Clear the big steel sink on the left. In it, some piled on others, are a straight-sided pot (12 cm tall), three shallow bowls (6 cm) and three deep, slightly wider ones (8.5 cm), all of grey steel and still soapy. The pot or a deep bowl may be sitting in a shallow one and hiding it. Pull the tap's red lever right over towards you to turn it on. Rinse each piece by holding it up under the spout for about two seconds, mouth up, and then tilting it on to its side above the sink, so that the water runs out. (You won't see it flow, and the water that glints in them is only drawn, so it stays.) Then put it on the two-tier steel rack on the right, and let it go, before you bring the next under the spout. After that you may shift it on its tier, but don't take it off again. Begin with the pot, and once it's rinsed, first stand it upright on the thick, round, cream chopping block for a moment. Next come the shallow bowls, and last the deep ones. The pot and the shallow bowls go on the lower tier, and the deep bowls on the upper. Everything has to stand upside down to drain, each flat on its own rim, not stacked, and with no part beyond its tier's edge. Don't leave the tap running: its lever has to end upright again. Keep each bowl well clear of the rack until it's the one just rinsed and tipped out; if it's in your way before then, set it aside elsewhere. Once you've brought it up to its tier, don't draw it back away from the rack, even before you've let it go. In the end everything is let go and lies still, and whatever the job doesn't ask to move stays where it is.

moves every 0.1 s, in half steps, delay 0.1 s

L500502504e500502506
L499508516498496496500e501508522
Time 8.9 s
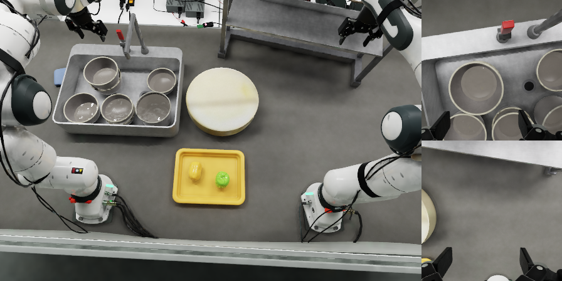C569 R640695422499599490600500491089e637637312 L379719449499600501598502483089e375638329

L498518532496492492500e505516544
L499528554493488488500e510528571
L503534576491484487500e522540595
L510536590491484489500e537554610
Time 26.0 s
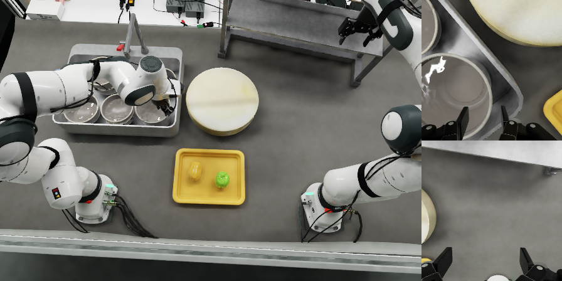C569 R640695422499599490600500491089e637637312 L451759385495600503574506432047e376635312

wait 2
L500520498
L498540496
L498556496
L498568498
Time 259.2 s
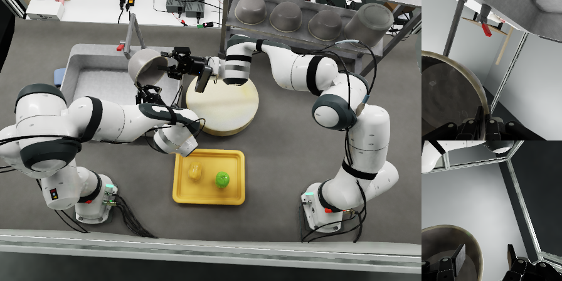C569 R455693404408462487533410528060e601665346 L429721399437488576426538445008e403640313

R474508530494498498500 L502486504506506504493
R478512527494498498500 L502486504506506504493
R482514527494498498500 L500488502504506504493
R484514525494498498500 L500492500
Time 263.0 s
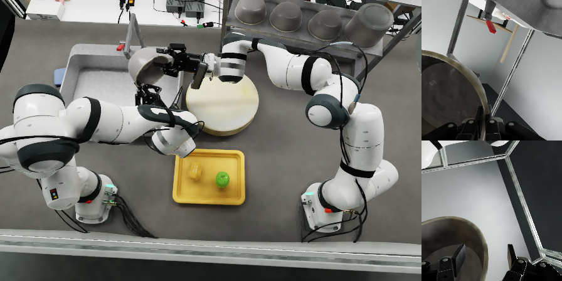C569 R451693408408462487533411531060e599670349 L430719399439485578423538448008e402640313

hold
hold
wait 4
R502500498502500500460
R502500498502500500460
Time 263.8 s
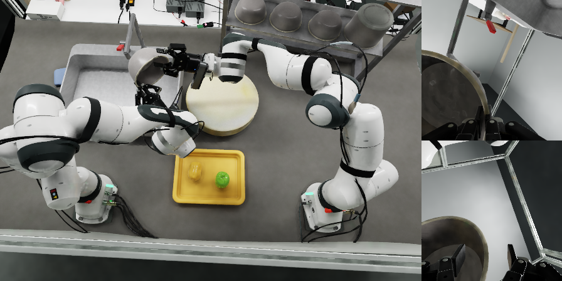C569 R451694408408462487533411531060e599670349 L430719399439485578423538448008e402640313

R502500498500500500460
R502500500500500500460
R502500500500500500473
R502500500500500500481
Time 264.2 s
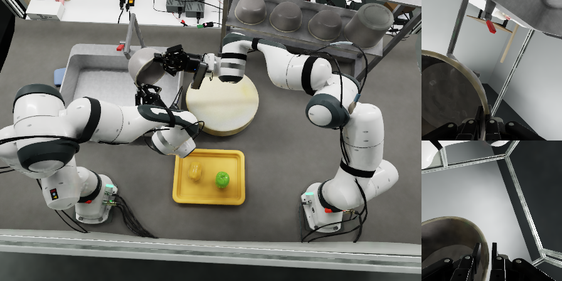C569 R451694408408462487532411531014e599670349 L430719399440485578423538448008e402640313

R502496500500502502492
R500492498500500502492
R500492496500500502492
R500492496
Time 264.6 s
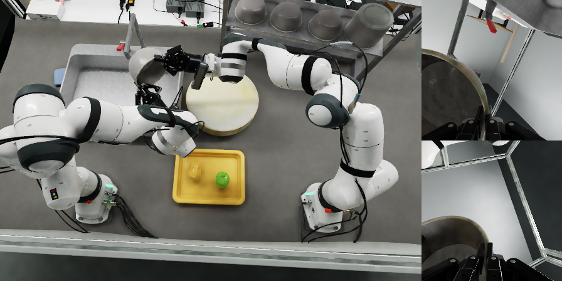C569 R451695408408463487532410531008e599670349 L430719399440484578423538448008e402640313

R500492496
R500492496
R500492496
R500492496
R500492496
R500492496
R500492496
R500492496
R500492496
R500492496
R500492496
R500492496
R500492496
R500492496
R500492498
R500494498 L498504500
R500494498 L498504500
R500494498 L498506500
R500494498 L498506500
R500494498 L498506500
R500494498 L498506500
R500494498 L498506500
R500494498 L498506500
R500496498 L500506500
R500496498 L500506500
R500496498 L500506500
R500496498 L500506500500500498537
R500496500 L500506500500500498537
R502496500 L500506500500500498537
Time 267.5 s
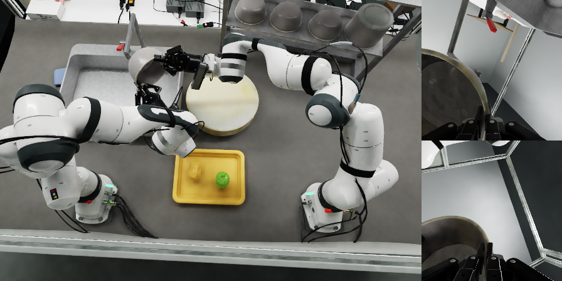C569 R451693408409461487533411531007e599670349 L430719399440484578423538448014e402640313

R500510506500502496493 L500500500500498500525
R505526516500504492493 L498494500500498500513
R507534524499504490493 L496490498
R510538525499506490493 L494488498
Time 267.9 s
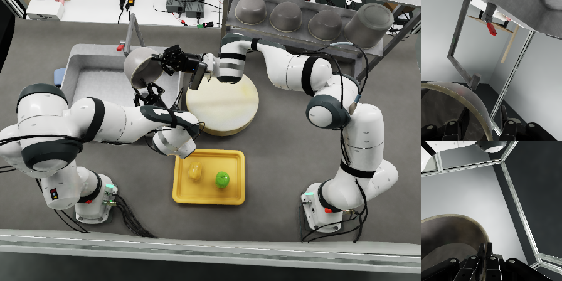C569 R450689405410458485536412532007e598669348 L430721399440485578423538449045e404641313

R510538525499506490493 L494486498
R510538525499506490493 L494486498
R510538525501504490493 L494486498
R510536525501504490493 L494486498
R507534524501504490493 L494486498
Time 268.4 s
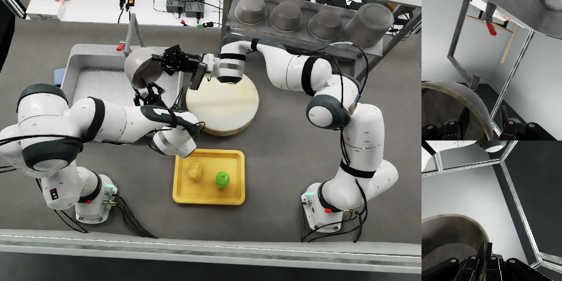C569 R451690405410459486535412532007e599669348 L430721399440485578423538448045e404641314

R505532522502504492493 L494486496
R505530520502504492493 L494488496
R505530520502504492493 L494488496
R505530520502504492493 L512492473
R505530520502504492493 L531496450
R505530520502504492493 L533496450
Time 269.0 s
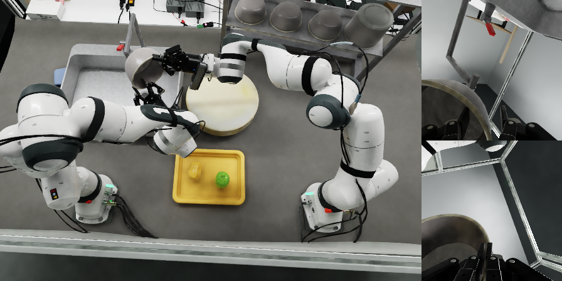C569 R451690406410459486535412532007e599669348 L430722399439486578424539447045e404641313

R505526546502504492493 L541494445
R504518566502502494493 L539498447
R510508569506502496493 L527502448504500502500
R512502565508502498493 L519506449
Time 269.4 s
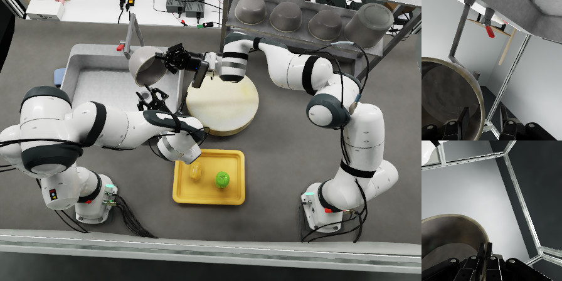C569 R453693411408462489534411530007e599669349 L435722392439487578425539447045e405641312

R535496548514508495493 L502506470505494490500
R554494531520512495493 L491506489507490480500
R557494515522512495493 L486502503507488478500
R572490502526516492493 L485502513505488476500
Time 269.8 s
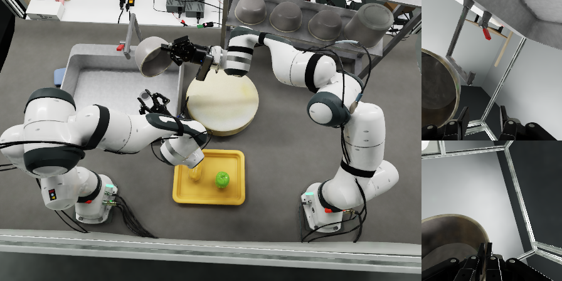C569 R459692420408463493535409524007e602669350 L435724388436490576429544446045e407642311

R584484493527518490493 L481506519504488472500
R595480488528522492493 L477508523502488470500
R575482487522518495493 L481504517501492476500
R579482489522518495493 L481500515501492476500
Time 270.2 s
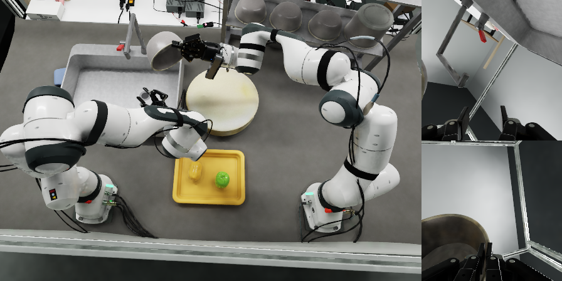C569 R470690422406467497533406509007e608661346 L433725391430497572438554443045e406642313

R584480491524520497493 L479500513502492472500
R594478494526522496493 L477502515502490468500
R576480493520516499493 L481498513501492476500
R580476493522518499493 L479498515500492474500
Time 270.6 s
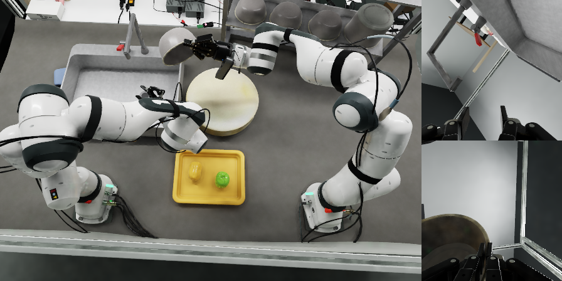C569 R481688422405470503530405496007e614653340 L431727393427505568449562441045e404641313

R582474495524520499493 L479500515502492472500
R590472496526522498493 L477504515502490470500
R572474494520516499493 L479500511501492476500
R578472493522518499493 L479500513501492476500
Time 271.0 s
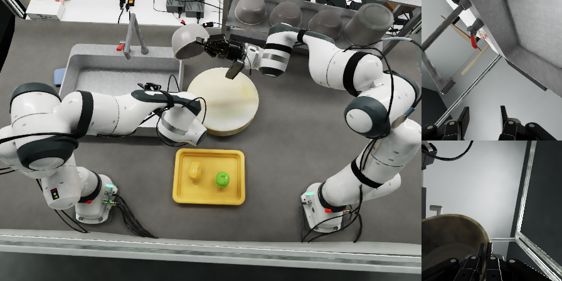C569 R492687423405472510527405483007e619647333 L428728396425514564460569439045e400640314

R582470495524520499493 L479502513500492474500
R590468496528522498493 L477504515502490470500
R572470496522516501493 L481500511501492476500
R576468493522518501493 L479500513500492474500
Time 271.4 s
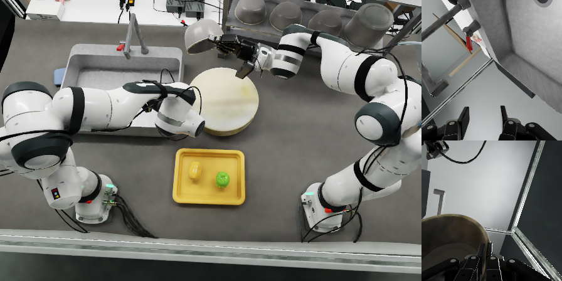C569 R504685424405473516522407471007e623643325 L425729399424522560472573438045e397638314

R580466495526520498493 L479502513502492472500
R588466497528522498493 L477504515502490470500
R570468494522516501493 L481502509501494476500
R574466493524516501493 L479502509501492476500
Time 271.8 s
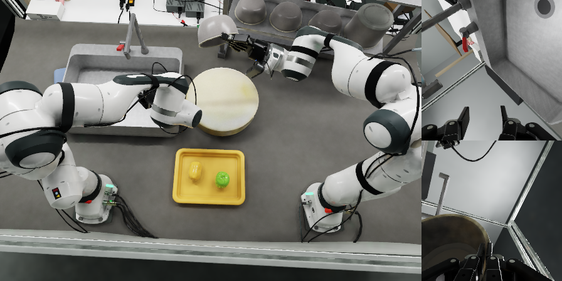C569 R516682425406473523516410459007e626640318 L423730402424532557486577438045e393637314

R578466495526518500493 L477504509502492474500
R588464499528522498493 L475506512502492470500
R570466498522518501493 L476504507501494476500
R572464496524518501493 L474504508501494476500
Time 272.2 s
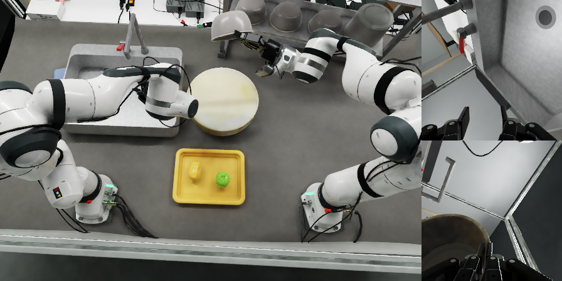C569 R527680426408472529510415448007e628637312 L421731405426541553499579438045e390637314

R576462493526518498493 L472506506500492474500
R586462495530520498493 L470510508502492470500
R568464496524516501493 L474508502501494478500
R572464496524518501493 L472506502501494476500
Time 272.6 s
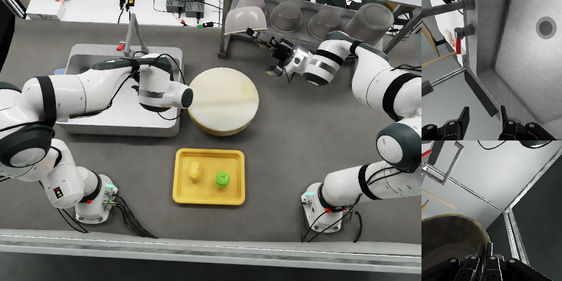C569 R539678426411471534502421439007e630636305 L419732409429549550512579440045e386636313

R574462495526518498493 L474508502500494474500
R584460497530522498493 L472510506502492470500
R566464496524516501493 L474508502501494476500
R570462496524518501493 L472508502501494476500
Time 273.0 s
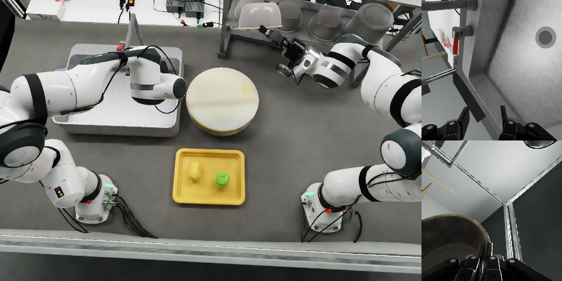C569 R550675427414469540494428431007e632635300 L416733411433558547525577442045e382635312

R574462495526518498493 L474510502500494474500
R584460497530522498493 L474512504502492472500
R566464496524516499493 L478510497501496478500
R570462496524516499493 L476510497501494476500
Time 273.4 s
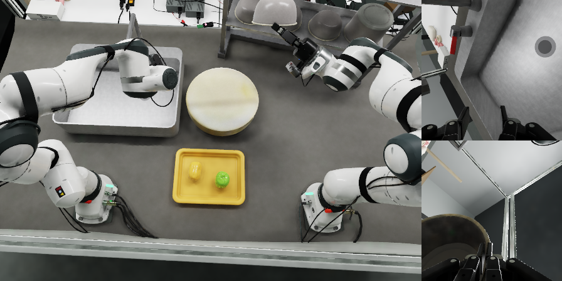C569 R562673428417466545485436425007e633635296 L414734415438565545538574444045e378635311

R572462496526518498493 L478510497500494474500
R582460497530520498493 L476512501502492470500
R566464496526516498493 L478510497501496476500
R568464496526516498493 L476510497501494476500
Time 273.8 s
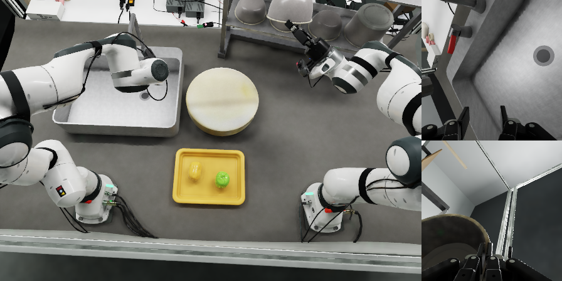C569 R573670429421463549476445420007e634635293 L411735417445572543550569448045e374634310

R572464498528518496493 L478512497500494474500
R582462497530520496493 L478514499500492470500
R564466496524516497493 L480512495501496478500
R566466496524516497493 L480510495501494476500
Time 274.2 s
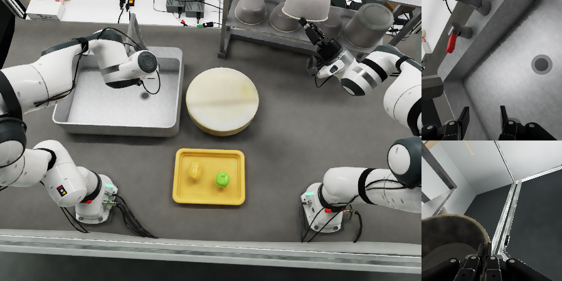C569 R585668430426458553467454417007e635635291 L409737420453578541561563451045e370634309

R568464496526516496493 L482512495500494474500
R578462495530520494493 L482514497500492470500
R562468496524514497493 L482512493501496478500
R564470498524514495493 L482512495501496476500
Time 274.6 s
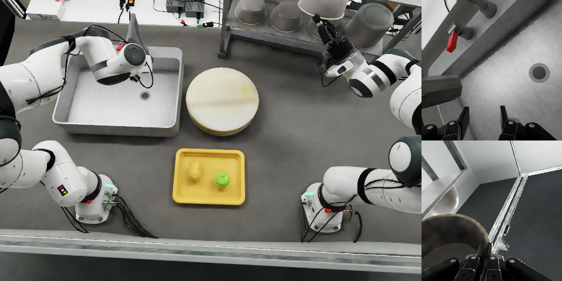C569 R597665431431454555458464417007e635635290 L406738423461583540571555456045e367635308

R568470500526516494493 L484512495500494474500
R578468503530518492493 L484514497500492470500
R558476502524512495493 L486512493501496478500
R557484515520510495493 L484512493501496476500
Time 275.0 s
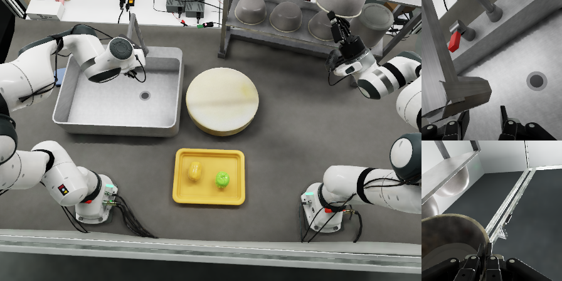C569 R608661431436449557449473418007e636635291 L403739426469587539580546460045e364635307

R558492528518508493493 L486514493500494472500
R563494540520508493493 L486516495500494470500
R566498562518506493493 L482516497500494468500
R563504578514502493493 L484516497500494468500
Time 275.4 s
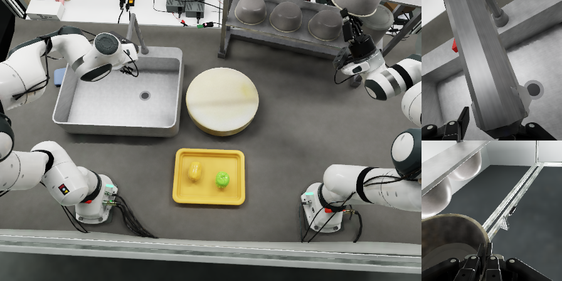C569 R619659432440445558442480421007e637635293 L401740429479590539587535466045e362635307

R558510591512498493493 L486514497500494468500
R537512576507496492493 L491512491499500478500
R533516578507494492493 L491512491501500476500
R529516576505492492493 L494512492500500474500
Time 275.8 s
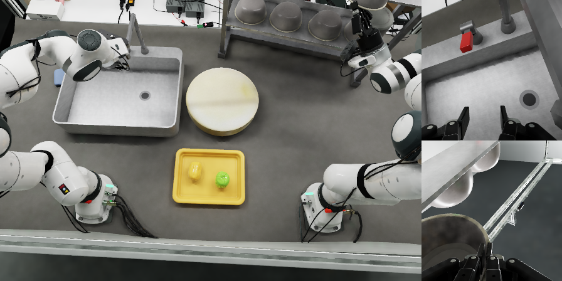C569 R629660442443443559439482423007e641636304 L397742433490591540594522473045e359635307

R527512572505492492493 L494514492500500474500
R524516567505490492493 L490514493500500472500
R518518559503490492493 L494514492500500474500
R513518549503490492493 L499514490499500476500
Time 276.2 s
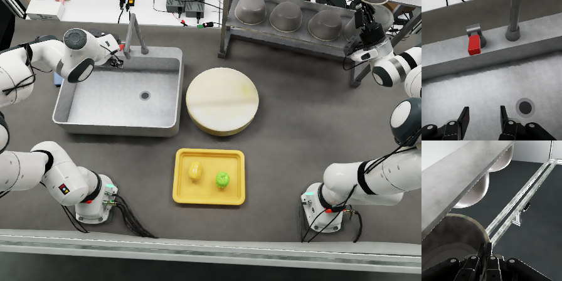C569 R634662450443443559438483424007e644638313 L394743436500591541597509479045e358636307

R504514538504490494493 L509512483499504482500
R498516526504488494493 L519510479497508490500
R493518518504488494493 L524508474498510494500
R493522514502490494493 L526508474498512496500
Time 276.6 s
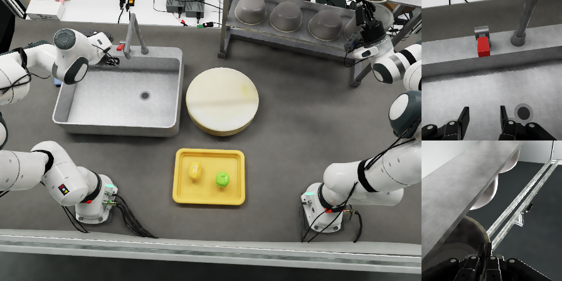C569 R637664454443443559438484423007e645639318 L391743438505591542599502483045e356636308

R493522512502490494493 L526508474498512496500
R493524512503490492493 L522508475498512496500
R491526513503490492493 L522508473498512498500
R491526515502492492493 L520508473498512498500
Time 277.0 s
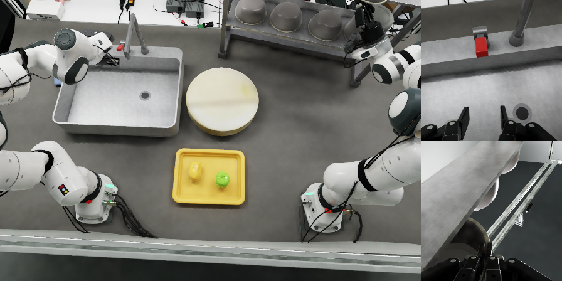C569 R637665455443442558439484423007e646640320 L392743438506590542599502483045e356636308

R491524515502492492493 L520508473498512498500
R491522515500492492493 L520506475498512498500
R491522515500492494493 L520506475498512498500
R491520515500492494493 L520506475498512498500
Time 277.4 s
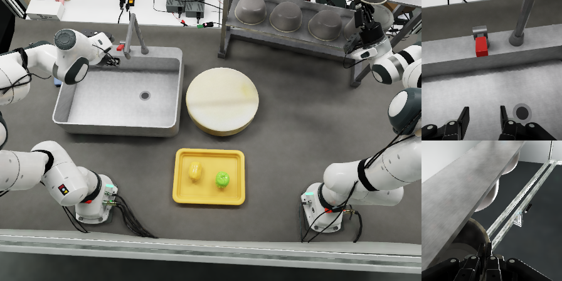C569 R637666455442442558439484423007e646640320 L392744437506591542598502483045e356636308

R491520513500492494493 L520506475498512498500
R491520513500492494493 L520506475498512498500
R491520513500492494493 L519506477498510496500
R491520513500492494493 L513504483498506496500
R491520513500492494493 L505500490
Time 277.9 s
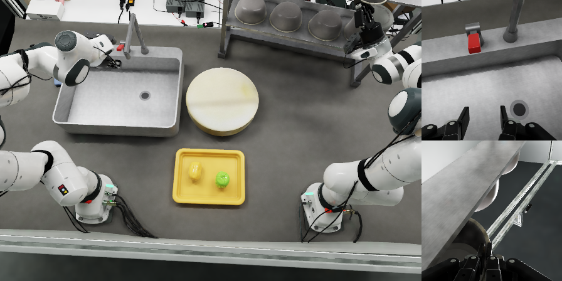C569 R637666455442442558439484423007e646641321 L394744435508591541598501479045e355636307

R491518513500492494493 L502500496
R495514512500494496493
R497508508
R496504504
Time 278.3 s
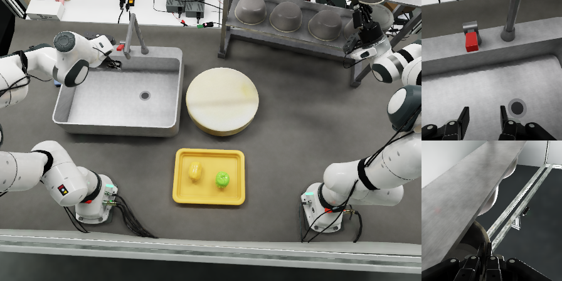C569 R636668456439443556440486421007e647642323 L395744434509591541598500478045e354637307

hold
hold
hold
R498500498500498498519 L495512524
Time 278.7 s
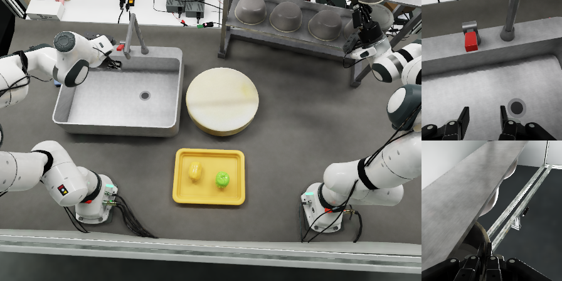C569 R636669456439444556441486421007e647642324 L395744434509591541598500478045e354637307

R498500500500498500519 L491524549
R500498500500500500519 L488536571
R500496500500500500509 L483544589502498508500
R511516489491500491500 L486542591503498512500
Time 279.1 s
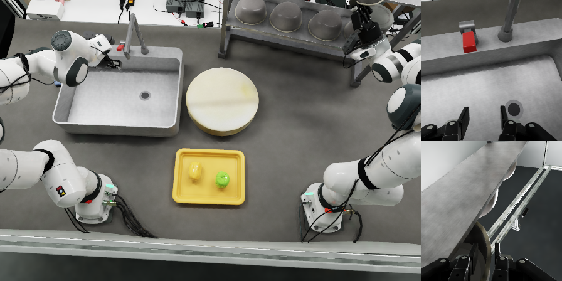C569 R636669456439444556441486421026e647642324 L395747437515591539597494477045e355637311

R521536481483500481500 L487536587503496516500
R532542468478504473500 L491528579505498516500
R538532460478508471500 L490522573505498516500
R530506438484516471500 L488516565505498514500
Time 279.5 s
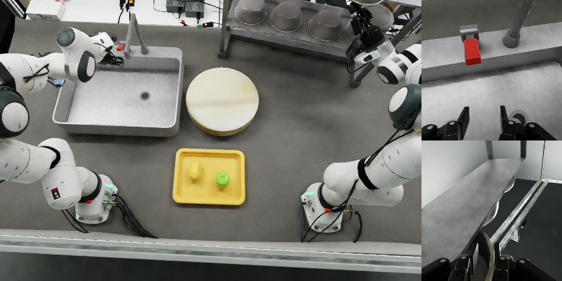C569 R639676455433454558440487421026e648641322 L395753445515591538597494477045e366636320

R521486419488524469500 L485512557505498514500
R512474407492528470500 L487510551505498514500
R506468397496530468500 L489508547505498514500
R496464410496528472500 L493508545505498512500
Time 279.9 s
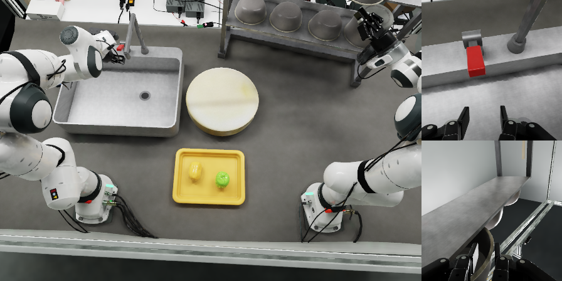C569 R644677448432469566432492427026e646638311 L394755450513591539597495477045e377637324

R491464424495526476500 L493510543505498510500
R477452451489524479500 L488508539503498510500
R464442474483524479500 L488506533503498510500
R457438493481522483500 L488504527503498510500
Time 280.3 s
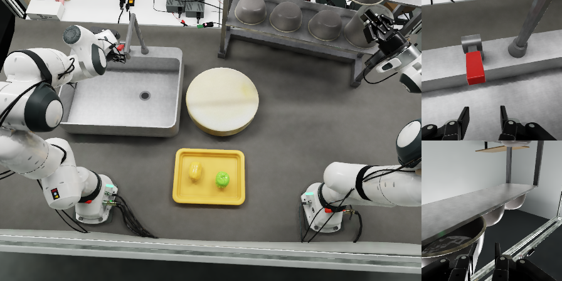C569 R644671441437480575423500436026e640635293 L394756452513591540597496477045e382638326

R458434499479520487500 L492502525502500508500
R471448514483514491500 L493502522502500508500
R486462529488512495500 L493502522502500508500
R503480550492508498500 L493502522502498508500
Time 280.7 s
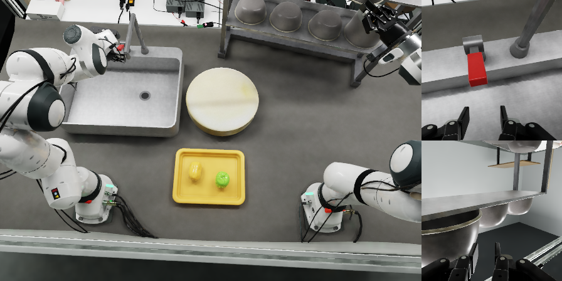C569 R639662443443491581418502443026e634635284 L394757453512591540597497477045e383638327

R512496567492504500500 L493502522502498508500
R517506577492502502500 L493502522502498508500
R517510581492502504500 L493502522502498508500
R515510573494502504500 L493502522502498508500
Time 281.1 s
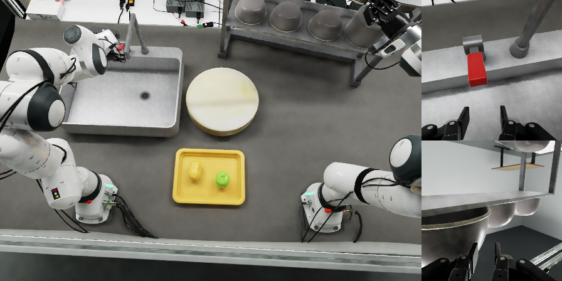C569 R640660450444493582417503444026e635635288 L394757453512591540597497477045e384638327

R510504562494502504500 L493502520500498508500
R505498550 L493504514500498506500
R502494540 L495504508
R500492530 L498502504
